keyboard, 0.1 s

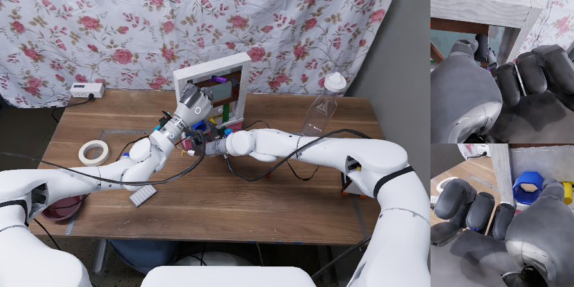R -36 808 658, -40 3 91, 65 -69 31, 57, tips -46 -134 235, -42 -203 237, -13 -144 135, 8 -147 132, 29 -154 129. L -41 642 673, -15 23 96, 64 -72 27, 16, tips -56 152 223, -58 179 224, -25 147 126, -5 153 128, 13 161 121. Camera 968, 1 81 59, 100 -2 0

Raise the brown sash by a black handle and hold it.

R> d6 r4 s5 k1 e1 z3 L> x16
